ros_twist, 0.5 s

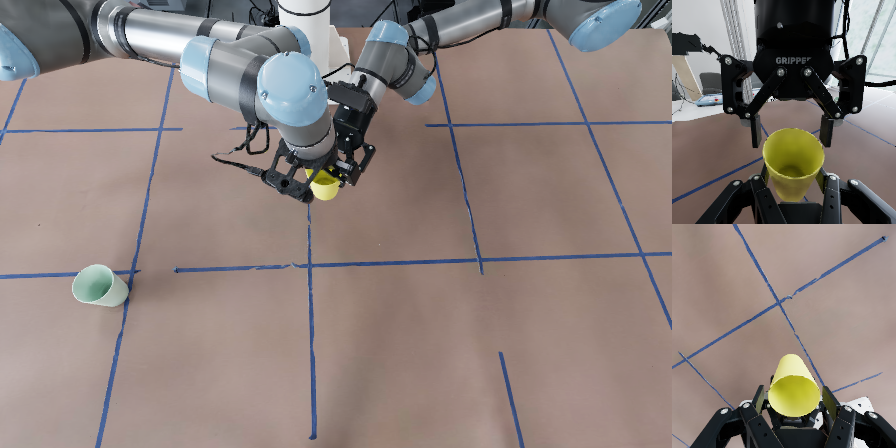R 472 29 190, -23 13 -97, -51 -86 0, 88. L 460 33 152, 75 -44 -50, -51 -86 -1, 69. Camera 864 6 806, -41 6 -91, 6 100 4

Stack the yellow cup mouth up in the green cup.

right_twist: {linear: {x: -0.002, y: 0.001, z: 0.000}, angular: {x: 0.00, y: 0.00, z: 0.00}}
right_gripper: {position: 0.060}
left_twist: {linear: {x: 0.000, y: 0.000, z: 0.000}, angular: {x: 0.00, y: 0.00, z: 0.00}}
left_gripper: {position: 0.040}
